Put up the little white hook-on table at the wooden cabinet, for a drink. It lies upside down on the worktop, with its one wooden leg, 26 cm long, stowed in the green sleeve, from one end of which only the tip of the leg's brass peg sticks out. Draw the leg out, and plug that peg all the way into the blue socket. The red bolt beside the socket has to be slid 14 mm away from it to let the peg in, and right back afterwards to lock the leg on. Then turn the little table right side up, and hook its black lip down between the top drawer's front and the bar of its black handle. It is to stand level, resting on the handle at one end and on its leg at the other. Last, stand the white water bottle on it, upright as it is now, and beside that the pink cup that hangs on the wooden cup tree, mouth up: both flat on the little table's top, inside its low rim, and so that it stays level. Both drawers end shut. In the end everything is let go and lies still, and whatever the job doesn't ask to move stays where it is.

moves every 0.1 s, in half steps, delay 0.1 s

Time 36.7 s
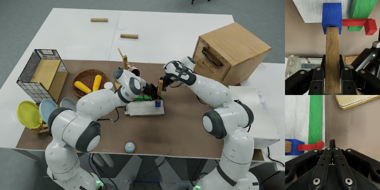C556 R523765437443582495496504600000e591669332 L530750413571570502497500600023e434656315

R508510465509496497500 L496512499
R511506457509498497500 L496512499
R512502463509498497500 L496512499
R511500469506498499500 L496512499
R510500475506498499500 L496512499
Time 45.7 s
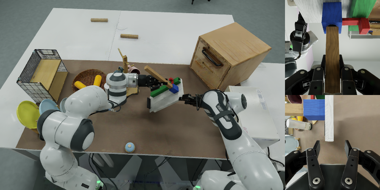C556 R557725390440568543574567497054e591652247 L536704409600498493507498600023e427654314

R452530543
R464518537
R473508530
R480500523
R483496519
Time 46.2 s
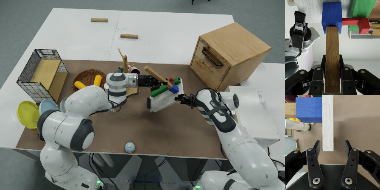C556 R553729393440568543574567497054e592650253 L536704409600498493507498600023e427654314

R483494517
R484496514
R488500510
R495502505
hold
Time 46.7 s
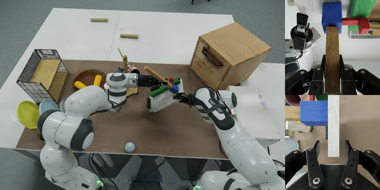C556 R551728395439567543573568497054e592649255 L536704409600498493507498600023e427654314

hold
hold
hold
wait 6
R500498498500500498460
R500500498500500498460
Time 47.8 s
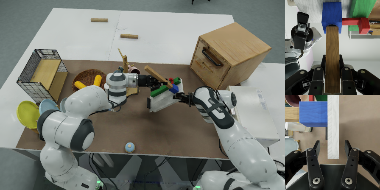C556 R551728395439567543573568497046e592649255 L536704409600498493507498600023e427654314

R500500500500500498460
R500502498500500498461
R500502498500500500476
R500502498500500500483
R500502498498500500483
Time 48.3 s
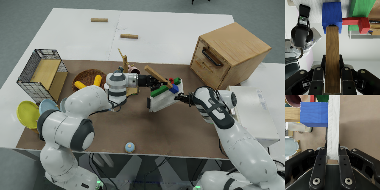C556 R551728395439567543573568498016e592649256 L536704409600499493507498600023e427654313

R500502498498500500483
R505498497490492500490 L500500502490490500490
R511492496480482501490 L499500504480482501490
R515486494469474501490 L499500506469472501490
R514484498463470502490 L495498507465466500490
R510484502461468502490 L490500509463464502490
R508486501459466501490 L487502508463464502490
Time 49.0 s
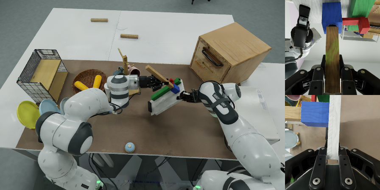C556 R554726394435571527573568499016e594648262 L538703410600499505495512599023e427652309

R508486503457466501490 L485504508461464502490
R509486506457466501490 L485506508462462500490
R505492505467474501490 L485506506472472499490
R502496502476484500490 L488506502482482499490
R500500500484492499490 L488506500488490498490
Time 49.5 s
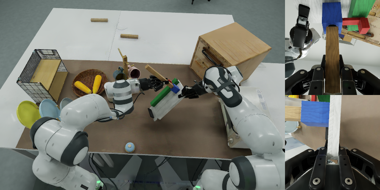C556 R556723395431573504573569500016e597646275 L537703411597503522478528593023e426650302

R503500496486496498490 L492504499490494496490
R503500494488498496490 L494502497492496497490
R505498495490498496490 L495502495492496497490
R503500496492498499490 L497500495
R502500498494500499490 L496500497
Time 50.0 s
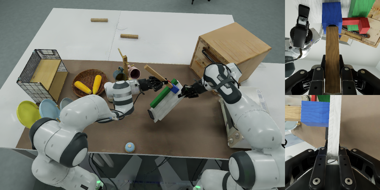C556 R555723395432573500573568498016e597646278 L536704411597503524476531592023e425650301

hold
R504502501
R506502501
R506502501
R506502503
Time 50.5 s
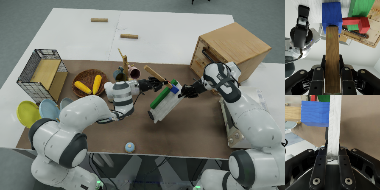C556 R555723394432573498573568497016e598646280 L536704411597503525475532591023e425650300

R506500503498498500490 L498498500500502500540
R508500503494494501490 L498498500500502500540
R510498504490492500490 L498498500500502500540
R505490507489490502490 L498502500500502500540
R498482512491488505490 L482514497500502502540
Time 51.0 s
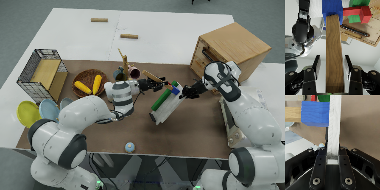C556 R558725394433574491575567496016e599646283 L536702411597502525476532592066e424649299

R494476513491488505490 L464522494500502502529
R492474513491488505490 L430528484502502502516
R492474513491488505490 L399532471
R492474513491488507490 L376536467519502517500
R494474513491488507490 L364536465533500532500
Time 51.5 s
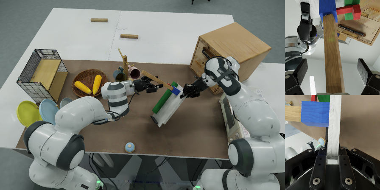C556 R559724394434573482575566496016e600647290 L524705411597504526474531592088e422649295

R493472515496486497490 L363534469551500547500
R493468517500486490490 L366532474564498557500
R491458519506480477490 L369534480572496565500
R487448520508476465490 L371536483576496569500
R484442524511470457490 L371538485577498572500
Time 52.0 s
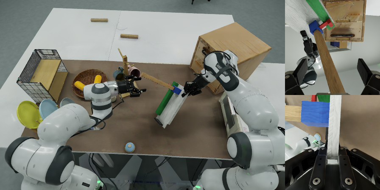C556 R562722396445580475582557502016e601649296 L499710410591524534468487594088e415647282

R481440527511470455490 L369538484577498572500
R483442530511468455490 L370538487577500572500
R485444530509468455490 L372538489575500573500
R485448532509468455490 L381534495573508575500
R484448534509468455490 L387528498570514578500
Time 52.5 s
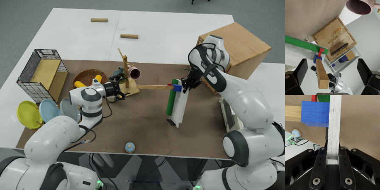C556 R564714399480594473594526521016e598650301 L475714410575539553483434574088e413649269

R481448531511468455490 L399520508568522580500
R477448529513468456490 L408514515564528581500
R473446526517468456490 L421508523557534582500
R470446521519468457490 L428504529553538584500
R467446517522468455490 L433500536551542583500
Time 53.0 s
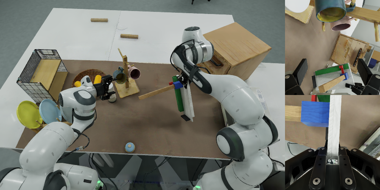C556 R565707404517597480592491539016e593652306 L457715413562551560531414541088e413650263

R464446510524468455490 L437494540551542583500
R461448506526466456490 L438494544549544583500
R457448501529466458490 L437496548549544583500
R458450497531464459490 L437498552547544583500
R459450489533464457490 L436500554547542583500
